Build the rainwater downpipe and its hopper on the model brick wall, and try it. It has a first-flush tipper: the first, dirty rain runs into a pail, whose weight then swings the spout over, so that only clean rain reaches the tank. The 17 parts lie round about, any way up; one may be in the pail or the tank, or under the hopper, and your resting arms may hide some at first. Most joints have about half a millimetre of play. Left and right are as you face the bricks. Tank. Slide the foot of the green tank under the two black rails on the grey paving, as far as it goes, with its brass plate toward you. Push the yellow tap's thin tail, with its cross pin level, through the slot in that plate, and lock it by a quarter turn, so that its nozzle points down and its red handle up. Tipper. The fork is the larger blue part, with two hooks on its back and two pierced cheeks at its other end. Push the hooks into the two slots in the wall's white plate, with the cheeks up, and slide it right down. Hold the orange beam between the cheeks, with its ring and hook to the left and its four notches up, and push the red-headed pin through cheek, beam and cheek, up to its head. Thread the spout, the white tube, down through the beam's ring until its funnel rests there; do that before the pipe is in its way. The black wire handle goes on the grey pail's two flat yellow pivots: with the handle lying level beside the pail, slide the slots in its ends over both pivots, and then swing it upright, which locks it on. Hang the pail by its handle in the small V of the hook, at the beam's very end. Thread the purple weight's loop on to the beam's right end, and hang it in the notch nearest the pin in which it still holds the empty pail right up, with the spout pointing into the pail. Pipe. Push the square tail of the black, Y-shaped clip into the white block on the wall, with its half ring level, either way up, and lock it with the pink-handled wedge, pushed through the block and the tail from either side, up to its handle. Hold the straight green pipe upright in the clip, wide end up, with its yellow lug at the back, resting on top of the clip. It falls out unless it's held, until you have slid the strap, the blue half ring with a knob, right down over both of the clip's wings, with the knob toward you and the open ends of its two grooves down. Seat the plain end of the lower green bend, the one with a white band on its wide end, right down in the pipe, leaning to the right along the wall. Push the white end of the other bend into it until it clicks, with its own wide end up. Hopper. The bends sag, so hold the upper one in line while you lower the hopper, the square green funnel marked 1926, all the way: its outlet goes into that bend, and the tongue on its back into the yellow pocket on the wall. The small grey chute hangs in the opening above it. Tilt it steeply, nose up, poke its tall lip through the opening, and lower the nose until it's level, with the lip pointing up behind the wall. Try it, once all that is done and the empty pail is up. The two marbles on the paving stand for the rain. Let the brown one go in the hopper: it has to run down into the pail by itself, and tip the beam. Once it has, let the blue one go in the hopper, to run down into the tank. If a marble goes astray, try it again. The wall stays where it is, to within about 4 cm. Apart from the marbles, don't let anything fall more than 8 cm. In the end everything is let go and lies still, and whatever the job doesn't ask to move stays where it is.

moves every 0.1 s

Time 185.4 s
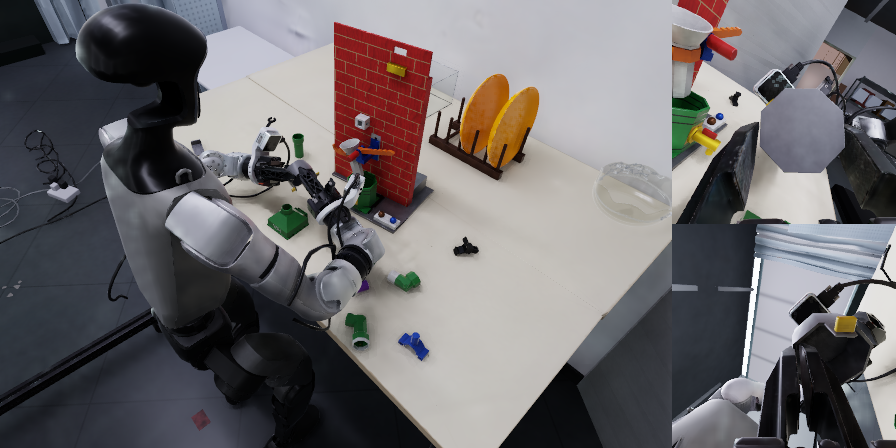C546 R482636417443467575495593537002e496638344 L484640418587480455451449429058e404646418

L500499500500500500507
R502495499502501502499
R501495499502500502499
R501496500
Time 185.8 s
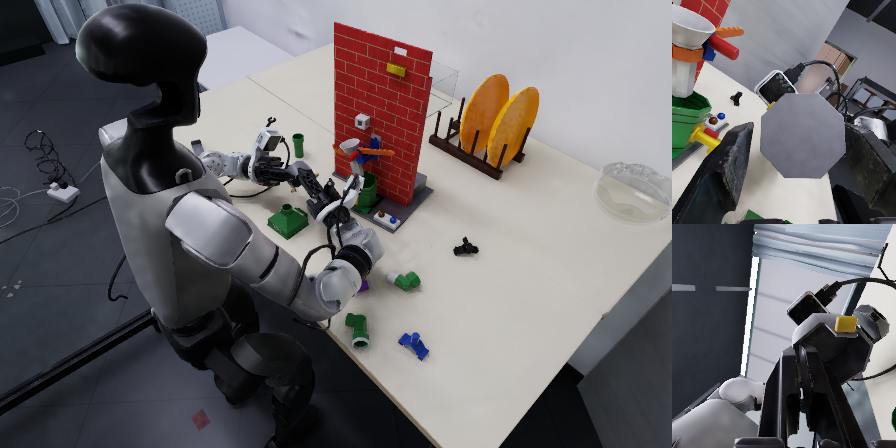C546 R481636417443467575495593537002e496638344 L485640418587481455452449429062e404646418

R501497500
hold
L494501503
L487503507
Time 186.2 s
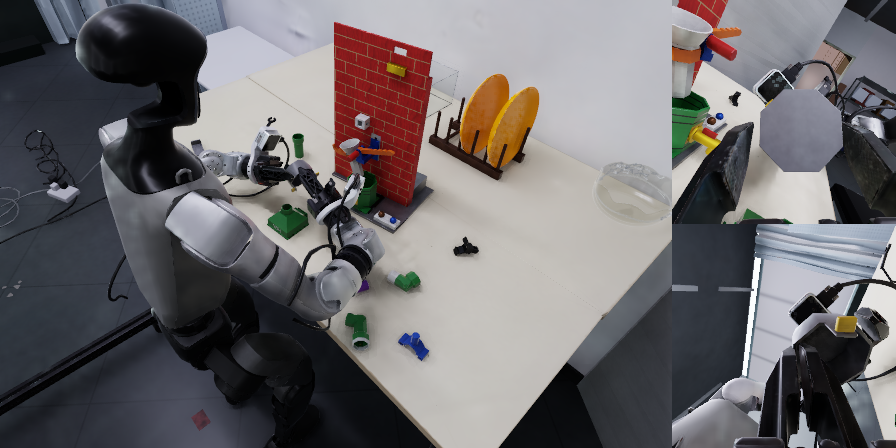C546 R482636417443466575494592538002e496638344 L483640418586480454451449429062e404645418

L484505509
L486505510
L488504508
L490503507
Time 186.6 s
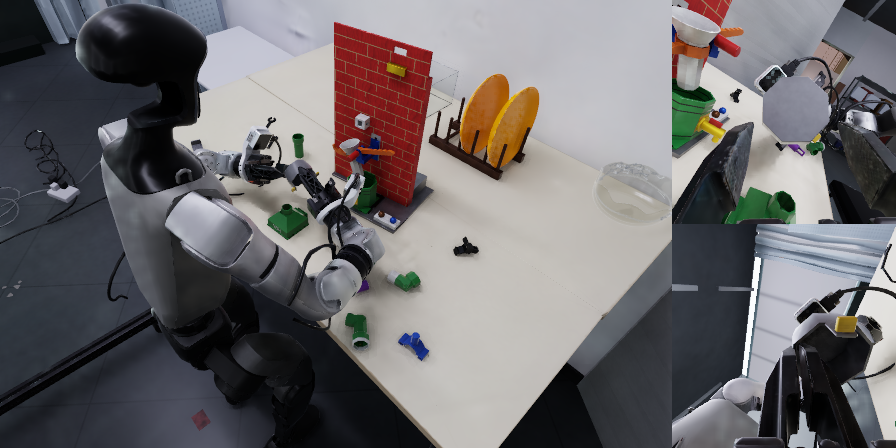C546 R482635417443466575494592538002e496638344 L479641420586480454450449429062e401644418

L492503506
L492504506
L492504506
L492504507
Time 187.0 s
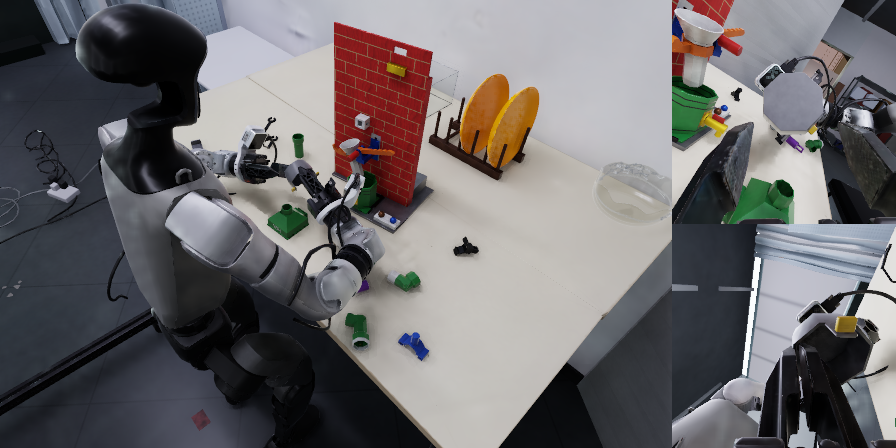C546 R482635417443466575494592538002e496638344 L476642422586480453450450430062e399644418

L494503505
L497503504
L499502503
L499502502
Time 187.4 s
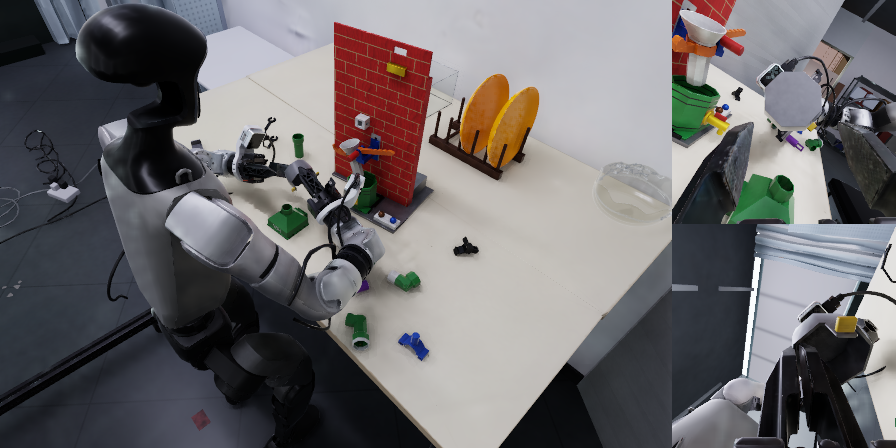C546 R482635417443466575494592538002e496638344 L475642423586480454450449429062e399644418

L499502502
L499502502
L499502502
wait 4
R504506498499503493499 L498496510497495502500
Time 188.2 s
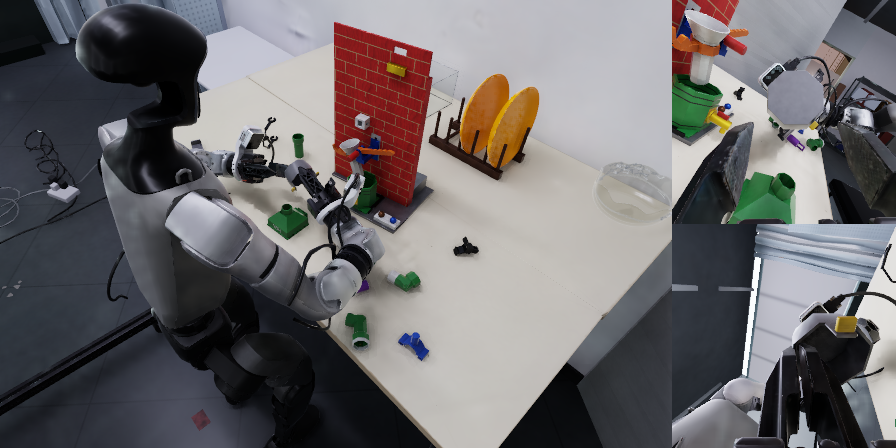C546 R482636417443466575495593538002e497638344 L475643424587480455452449429062e398643418

R508512495498505486499 L495493520494490504500
R515522491496509475499 L491486535490483507500
R519530489495512468499 L489480545487479508500
R522531487495513462499 L487479549488475513462
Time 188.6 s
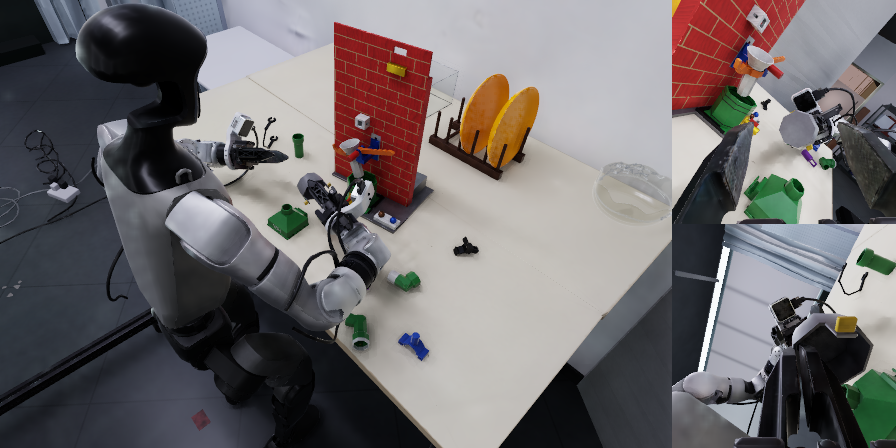C546 R487643414445487582525591532002e498636338 L471639436596486478474436428055e392640418

R524528487496512459499 L487480548490473518462
R526522487498510457499 L491487539496475522476
R527517488499509456499 L495493531501477524495
R527511489500507456499 L499502527506478525500
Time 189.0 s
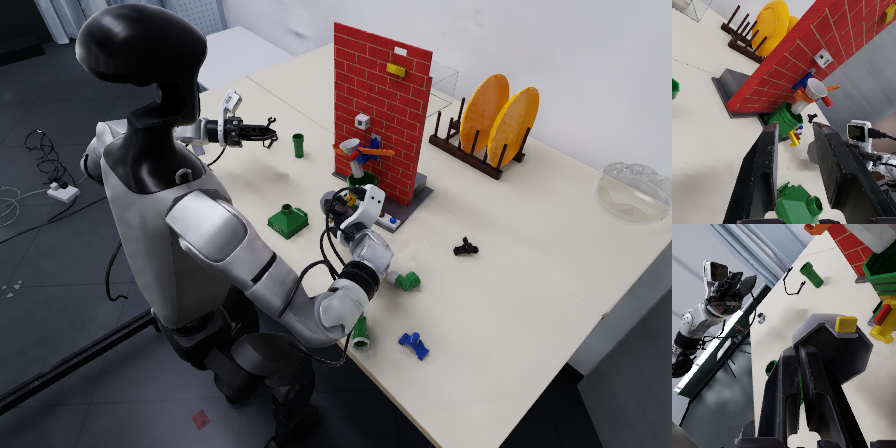C546 R496651410455515588570568524002e498633330 L467636450599513509516432428024e387634420

R526506490501506455499 L500507527509478526500
R524498493504503455499 L500511531511476525500
R523493494505501455499 L499511534512474524500e515502513
R521487497507498456499 L495514537512472523500e519507512
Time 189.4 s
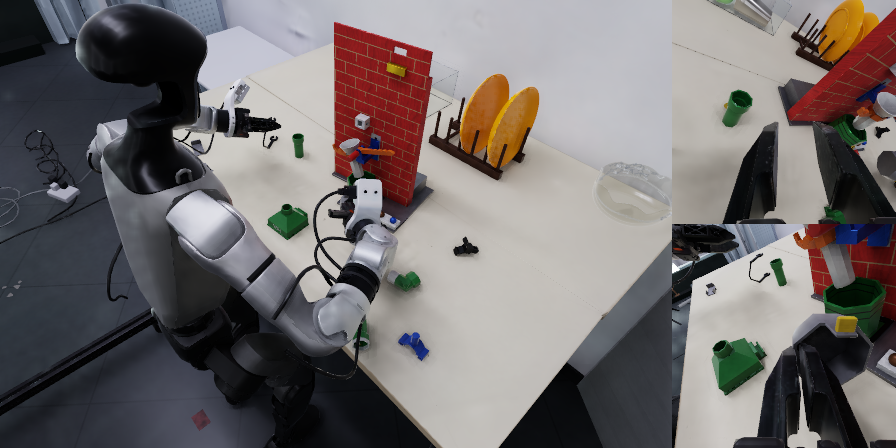C546 R504651408470530591594522524002e499630325 L468639461584538540555452431024e389632424

R518484498509497456499e499496492 L491515538512470522500
R513480500510494456499e499498495 L484520539512469523500
R510477502511492456499 L481520539511468521500
R503477504512489458499 L476524535510469521500
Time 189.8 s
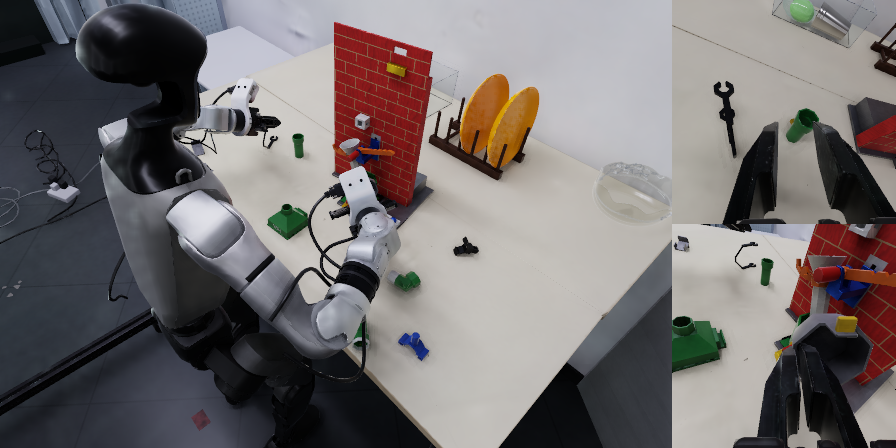C546 R508644409478530593591471531002e499628324 L464645474552549570585478452024e397635428

R499477504512487459499 L473527531508471521500
R494481505511484460499 L476523523507477517500
R492486505510482460499 L481518517505483513500
R488495504508479462499 L488509510504490508500
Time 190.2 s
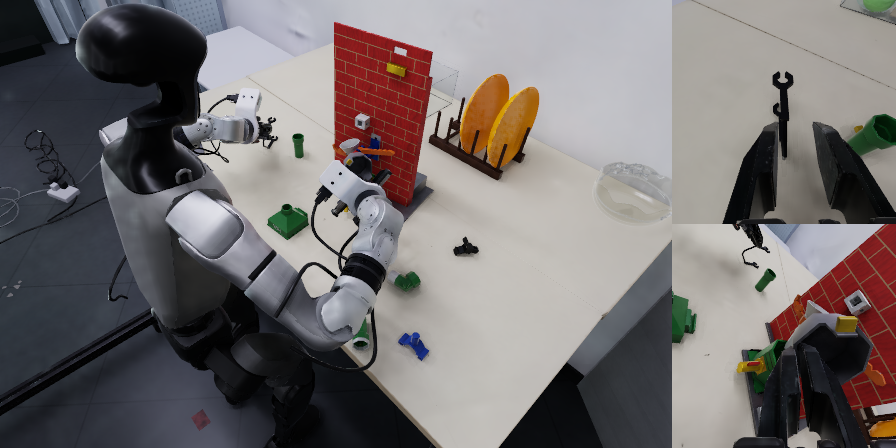C546 R506636412472526592560429538002e501627327 L456653480523552582597497474024e402638428

R484502504506476464499 L495501506503495504500
R483512503502474466499 L499497503502498501500
R484520503499473466499 L500497502
R487531500494472468499 L500497502
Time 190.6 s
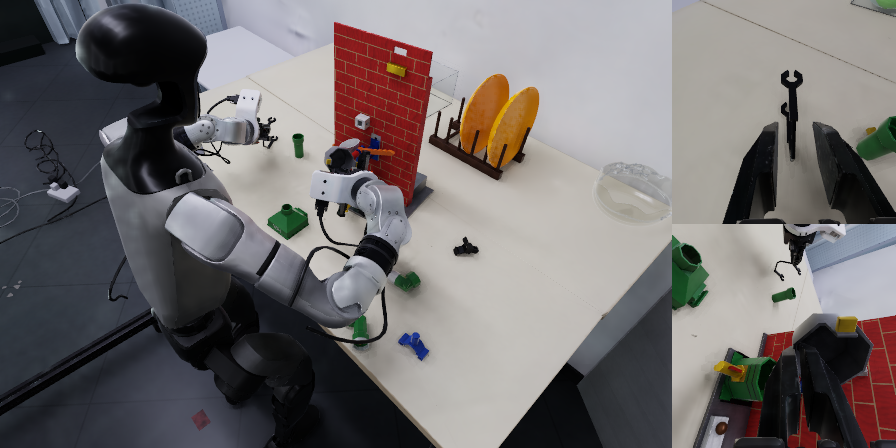C546 R500637415456536582512411545002e504626336 L456654481520552583597500477024e403638428

R489537498491471469499 L500497502
R493541495486473472499 L500497502
R496542493484475474499 L500498502
R499536492485481480499
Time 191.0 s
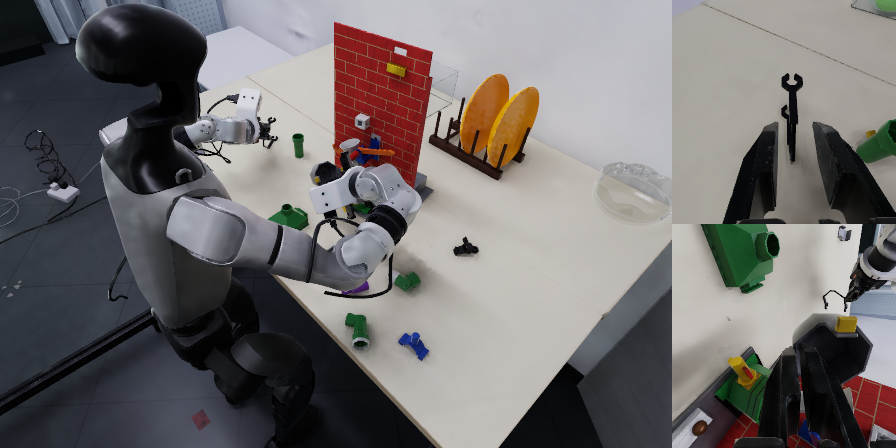C546 R496648415448561560467421551002e507623349 L456653481520551584597500477024e403638428

R501529492488486485499
R503518493492493492499
R503510495496498496499
R503504497
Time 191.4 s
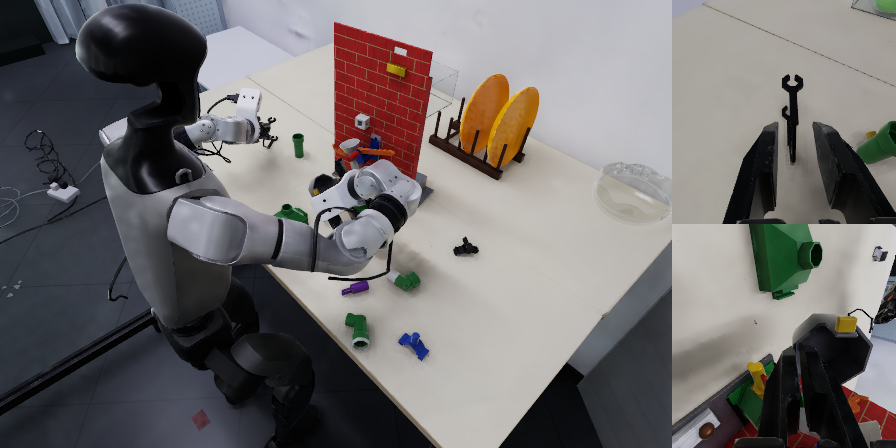C546 R496653413449570550454428553002e507621354 L456653481520551584597500477024e403638428

R502502498
R503502498
R503502498
R502502498
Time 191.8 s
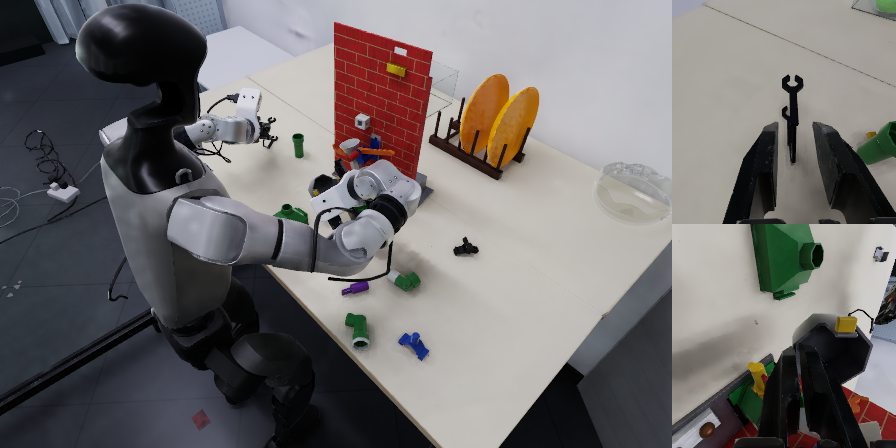C546 R496653413449570550454429553002e507621353 L456653482520551584597500477024e403638428

R501502499
hold
hold
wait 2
L501504504
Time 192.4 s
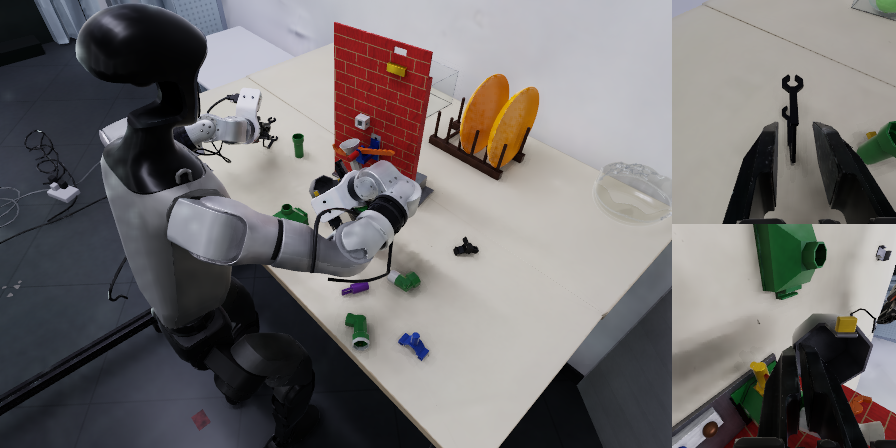C546 R496654413450570550454429554002e507621353 L456653482520551584597500477024e403638428

L502507509
L503509512501500501500
L503511512
L503511512
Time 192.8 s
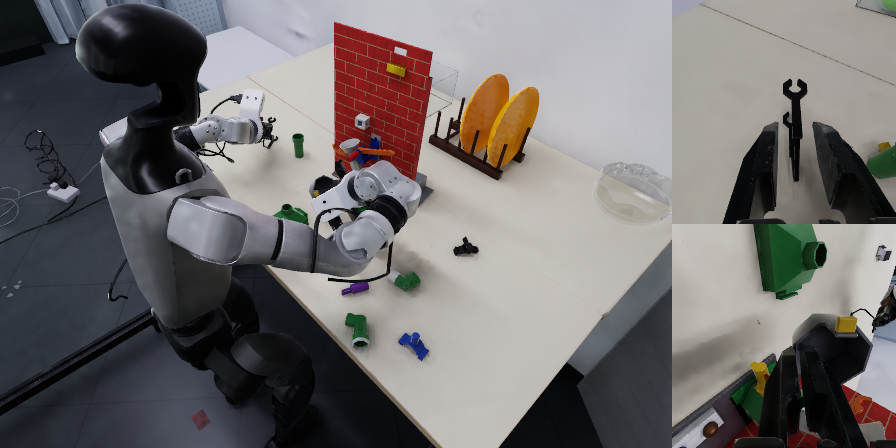C546 R496654413450571550454429554002e507621353 L456656486519550584597501478024e405638429

L503511512
L502507507
L501504503
L501501500500501500476
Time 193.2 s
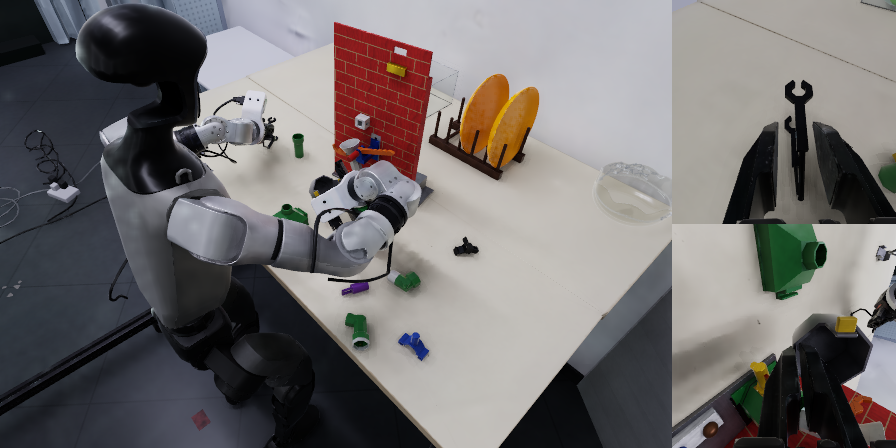C546 R496654413450571550454429554002e507621353 L457659488519550584597501478017e406638429

L501500499500501500476
L501500499500501500490
L501500499500501500494
L501500499500501500494
L501500499500500500494
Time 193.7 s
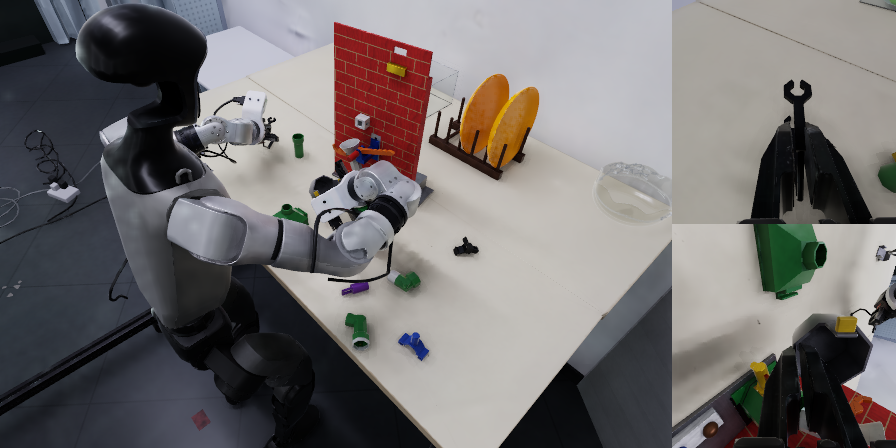C546 R496654413450571550454429554002e507621353 L457659488519550584597501477007e406638429

hold
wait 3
L500492500
L500484500
L500478500
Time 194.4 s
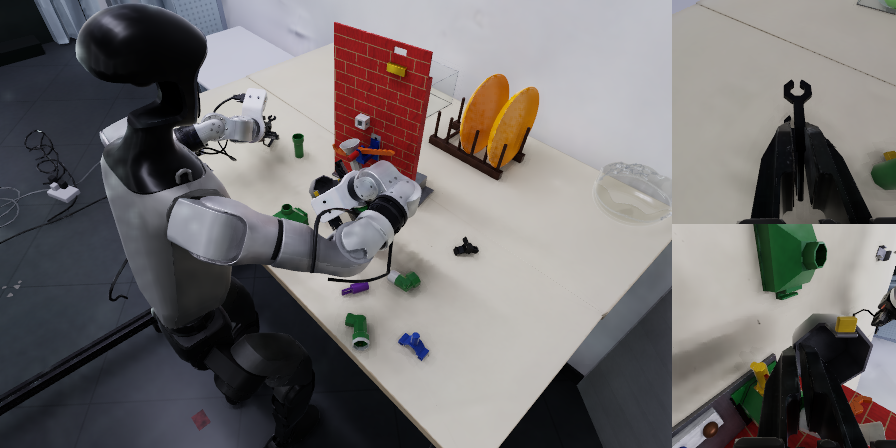C546 R496654413450571550454429554002e507621353 L457656488519551584597501477007e406637430

L499477501
L499486501
L499493501
L499497502
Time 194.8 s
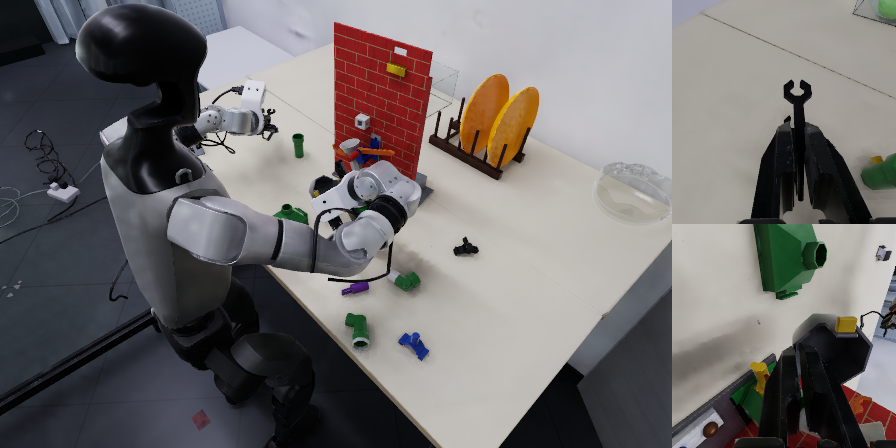C546 R496654413450571550454429554002e507621353 L457652488519551584597501477007e407636431

L499497502
L498497502
L498498502
L499498501
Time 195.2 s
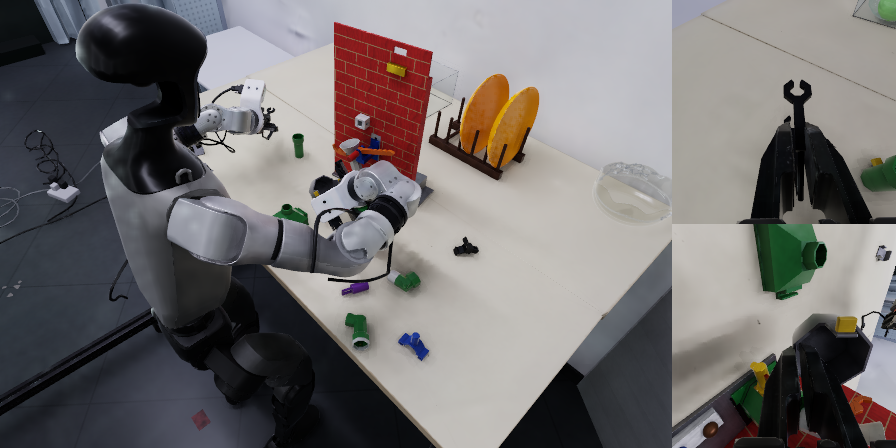C546 R496654413450571550454429554002e507621353 L457651488519551584597501477007e406635432

hold
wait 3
L505489499503503499494
R501500500499499500499 L511479497506505498494
L519461495511509496494
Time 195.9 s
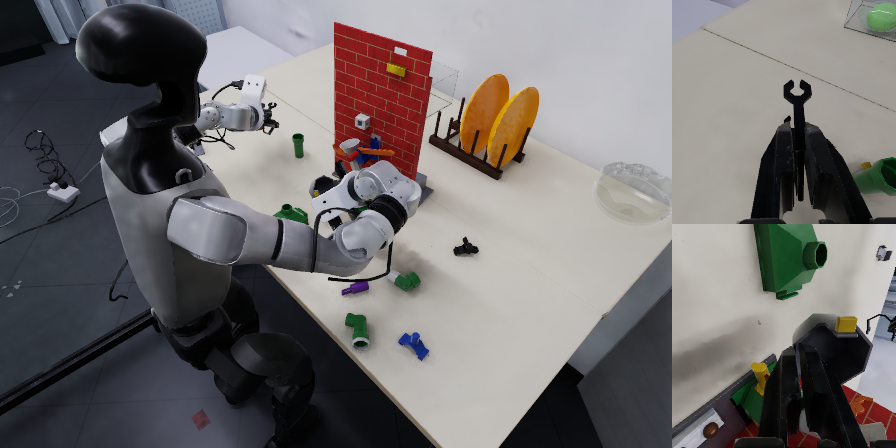C546 R496654413450571550454429554002e507621353 L459646488523546586596501473007e407634433

L524451493514511496494
L524441492518512496494
L522438490520512496494
L516436488523513497494
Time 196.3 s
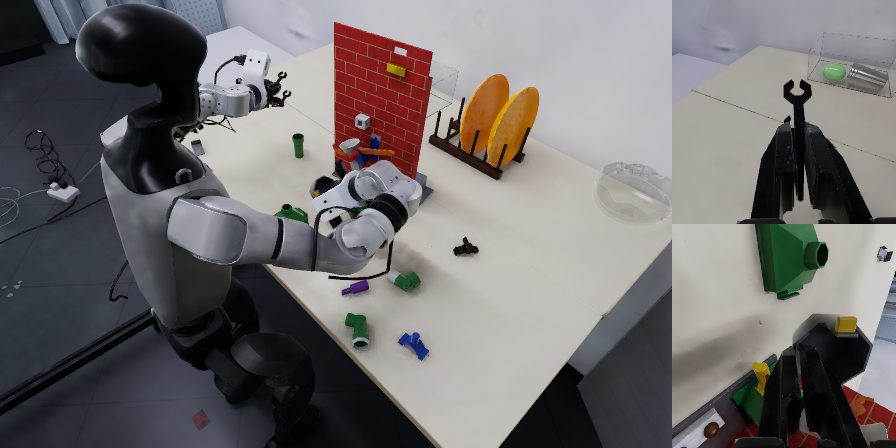C546 R497654413450571549454430554002e507621354 L467624485538524589592503460007e407629436

L513435487526513497494
L511433482528513497494
L510432478530514497494
L511436470532517499494
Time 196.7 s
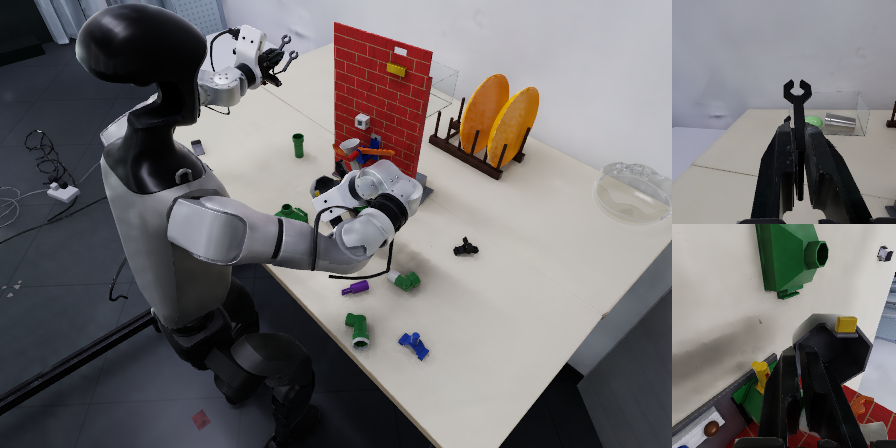C546 R497654413450571549454430554002e507620354 L471601478554493584583518448007e404622439

Re502495497 L513440464534519501494
Re503494497 L515450455534521504494
L516459450533521506494
L518473446532522509494
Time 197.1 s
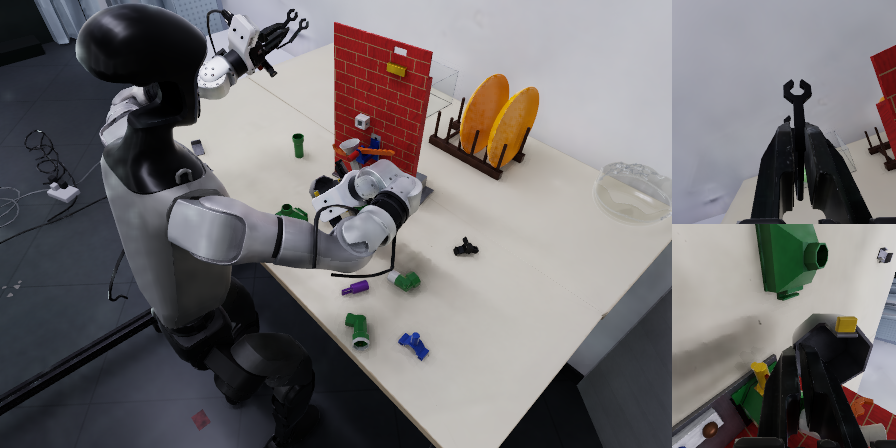C546 R496654413449571549453430554002e507619354 L477584462575467558566546441007e399615439

L518483445531523512494
L517499444530523515494
L516507444530523517494
L513518446529522518494
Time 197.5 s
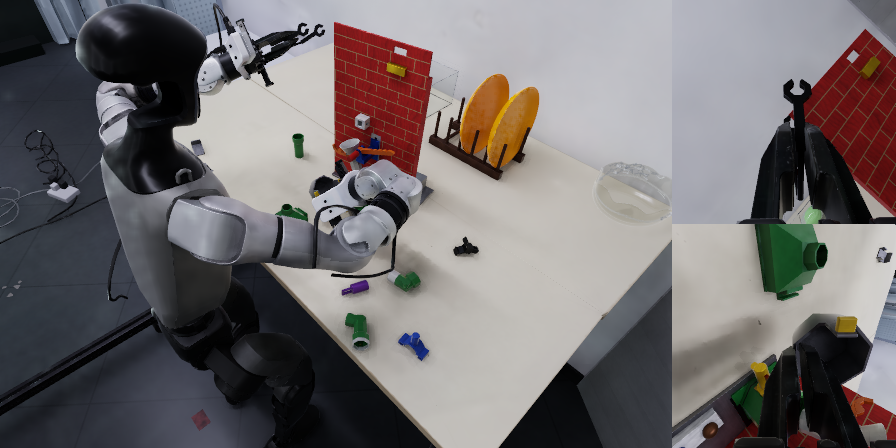C546 R496654413449571549454430554002e507619354 L483583442593468520538577449007e396608438

L511527449529521520494
L507537454529520522494
L505543459529519523494
L501549468529517524494
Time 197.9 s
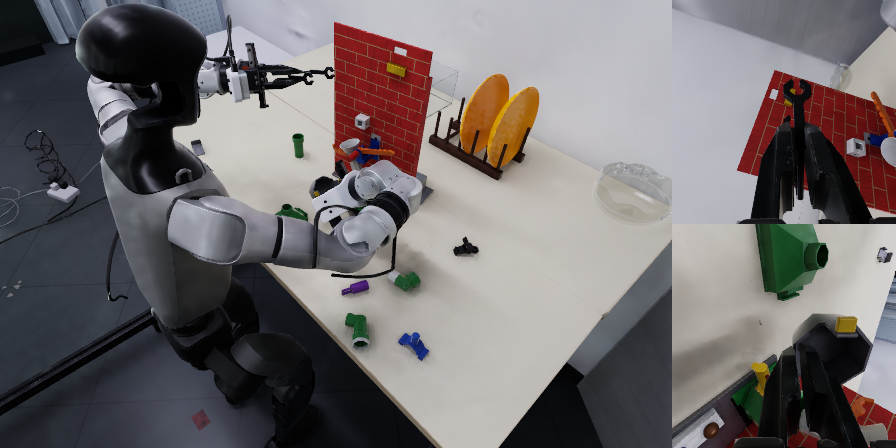C546 R496654413449571549454430554002e507619353 L486595424599493487504597476007e395603438

L499553474529515524494
L497559484530512525494
Re502495497 L497560491531510525494
Re502494497 L498561499532508524494
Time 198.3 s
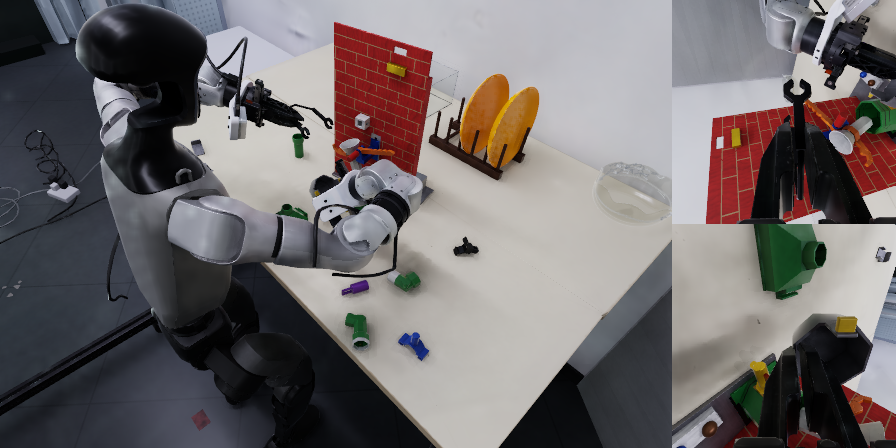C546 R497654413449571549454429554002e508618353 L485611416594524475478597511007e398603439

L500560505533506523494
R498502500 L501555509531504520494
L502550510528503517494
L504540505518501512494
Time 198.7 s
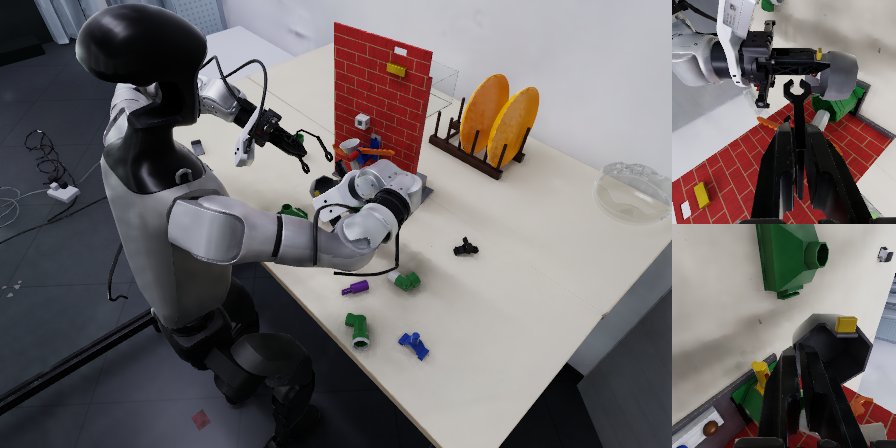C546 R497654413450571549453430554002e508618353 L485630415581555482459576551007e406608442

L507530500510500507494
L506517501504498504494
L504508503502498502494
L502503504
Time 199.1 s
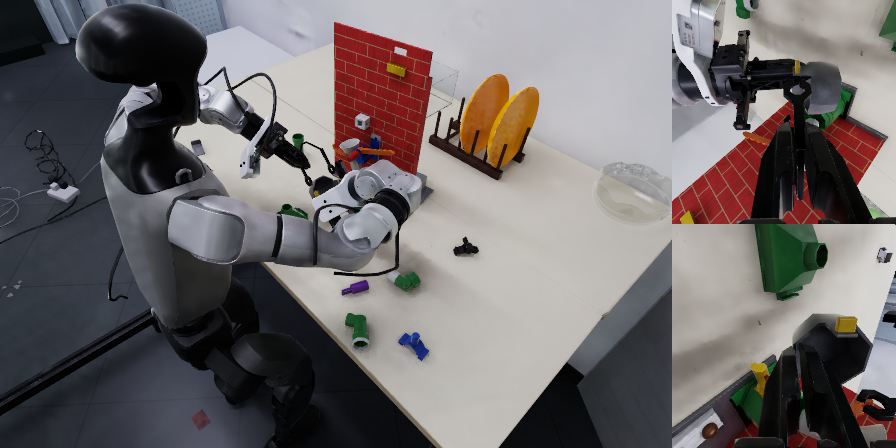C546 R496654413449571549454430554002e508618353 L486635414579560486456571556007e410611443

L502502503
L502502503
L502502503
L502501502
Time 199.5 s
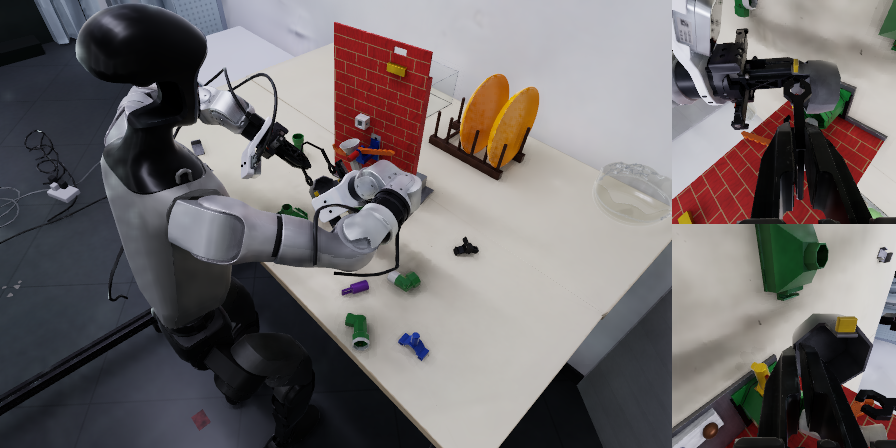C546 R496654413449571549454430554002e508618353 L487636415579560486456571555007e411612443

hold
hold
hold
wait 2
L501502499
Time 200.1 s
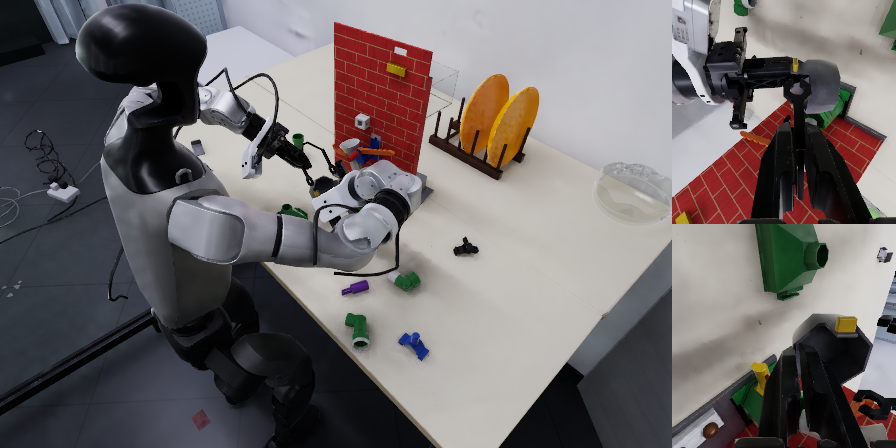C546 R496654413449571549454430554002e508618353 L487636415579560486455571555007e411612443

L502503498
L503505497499499499494
L503506497
L501504499
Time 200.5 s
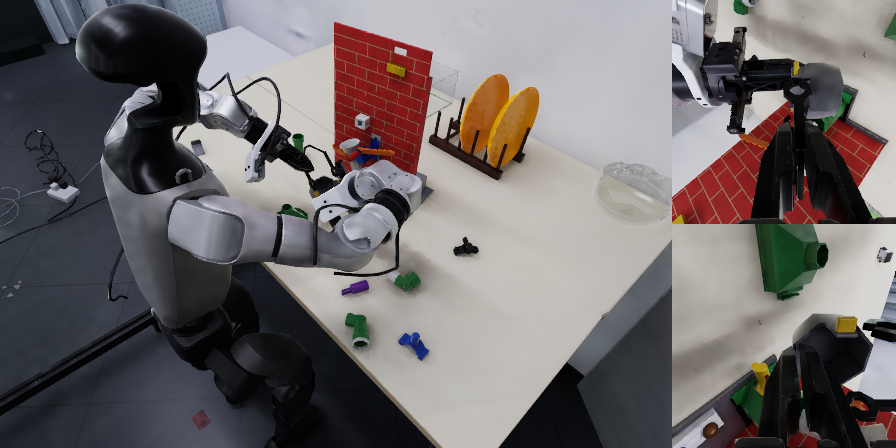C546 R496654413449571549454430554002e508618353 L488637414579559487455572554007e412614443

hold
hold
hold
L499502499
L499501498500499501494
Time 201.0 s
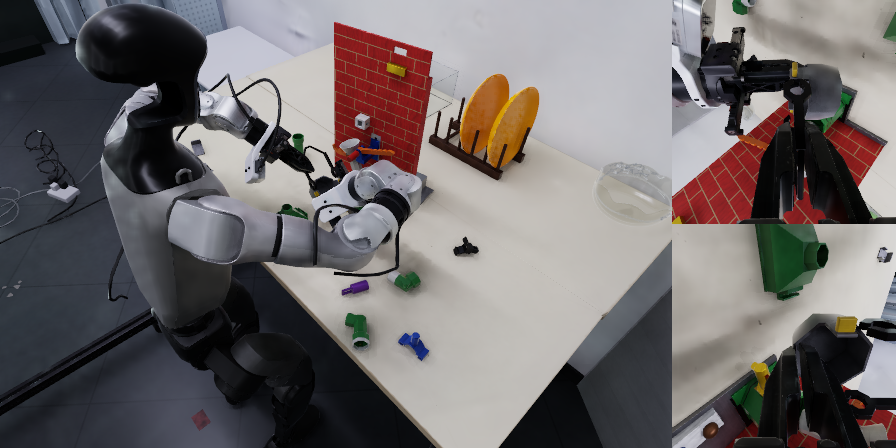C546 R496654413449571549454430554002e508618353 L488638415579560487455571553007e412614443

L499501498
L499500497
L500499498
L500499498
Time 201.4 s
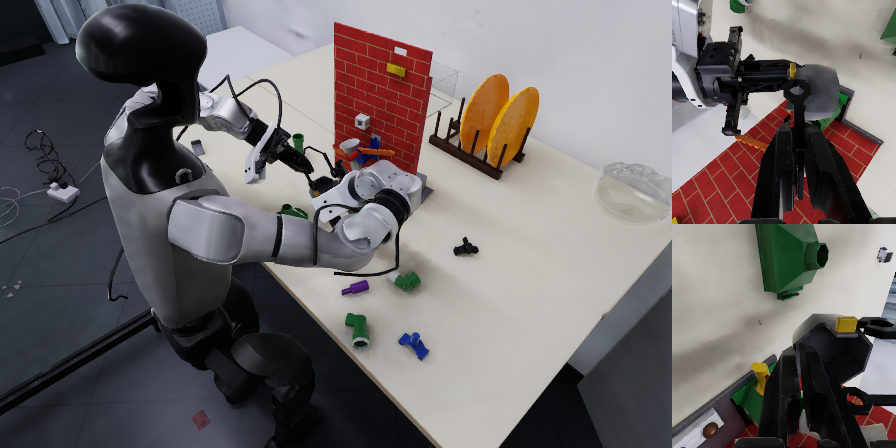C546 R496654413449571549454430554002e508618353 L488638414579560488454571553007e412614443

L500499498
L500499498
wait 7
L500501499
L501502499500501500494
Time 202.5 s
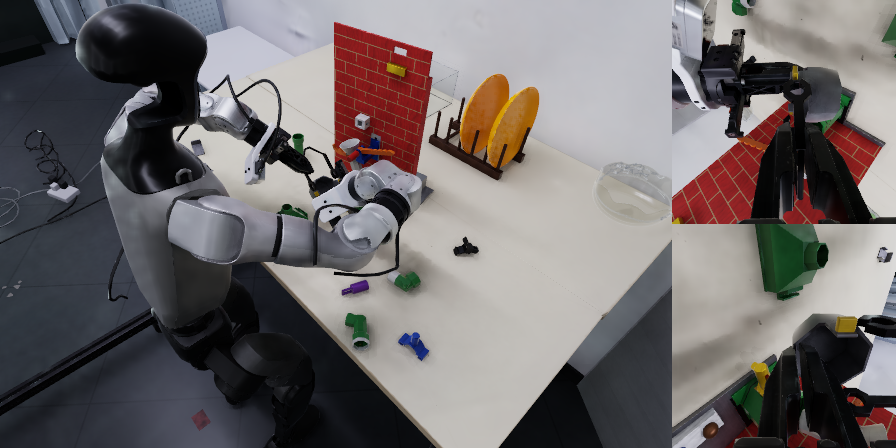C546 R496654413449571549454430554002e508618353 L488638414579560487454571553007e413614443

L501502499
L502502499
L502502499
L503504498
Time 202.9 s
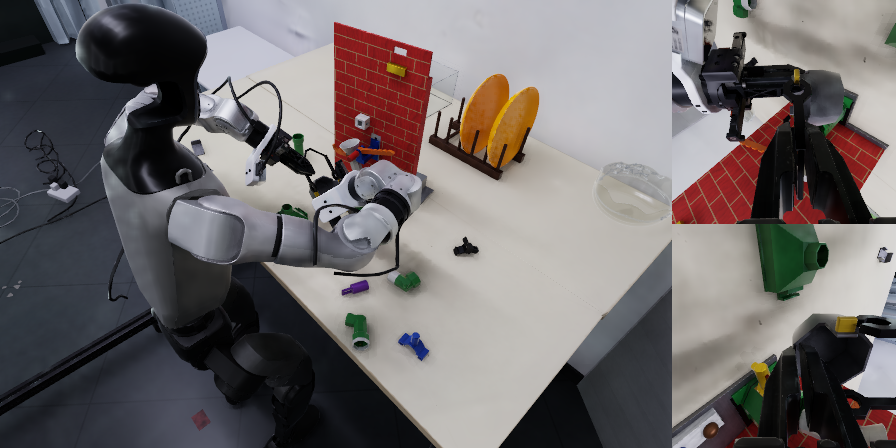C546 R496654413449571549454430554002e508618353 L488638413579560487455571554007e413615443

L503505498
L503506498
L503505497
L503504498
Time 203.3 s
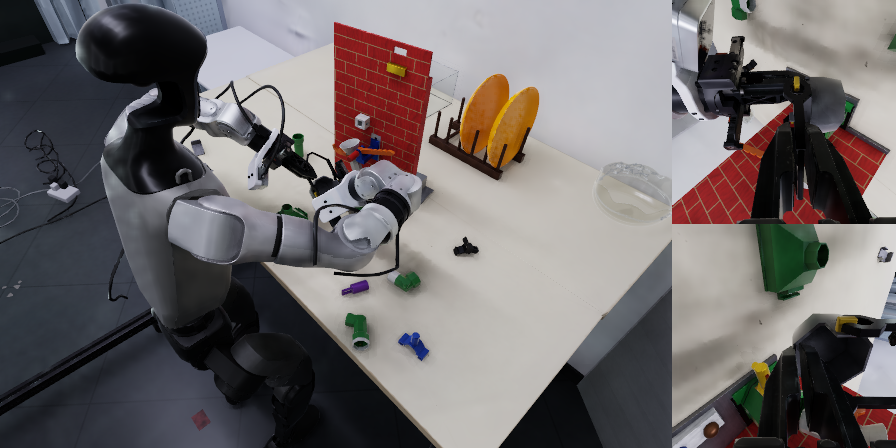C546 R497654413450571549454430554002e508618353 L489640412579560487455571554007e415617443

L502504498
L502503499
L502503499
L501502499e501507498
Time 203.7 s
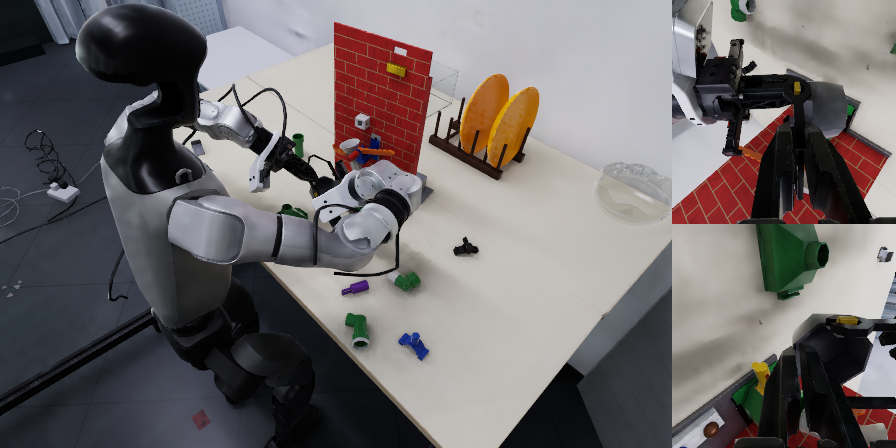C546 R497654413450571549454430554002e508618353 L490641411579560487455571554007e416618442

Le501506498
hold
hold
hold
